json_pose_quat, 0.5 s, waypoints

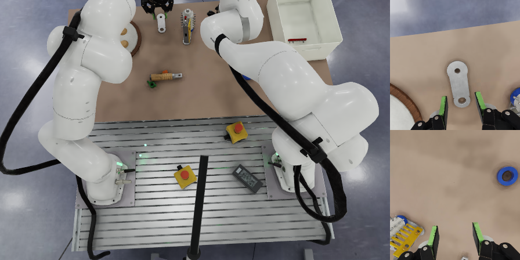R 438 -130 155, 18 0 -98, -91 -37 -16, 58. L 647 138 57, 0 0 -100, 5 -100 0, 49. Camera -219 21 1083, 29 -1 -96, -6 -100 -1
{"right": {"position": [0.438, -0.130, 0.155], "rotation": [0.050, -0.826, 0.557, -0.074], "gripper": 0.058}, "left": {"position": [0.647, 0.138, 0.057], "rotation": [0.001, 1.000, 0.023, -0.002], "gripper": 0.049}}

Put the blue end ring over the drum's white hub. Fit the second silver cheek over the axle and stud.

{"right": {"position": [0.341, -0.217, 0.065], "rotation": [-0.088, -0.851, 0.497, -0.147], "gripper": 0.064}, "left": {"position": [0.647, 0.138, 0.056], "rotation": [0.001, 1.000, 0.023, -0.001], "gripper": 0.050}}
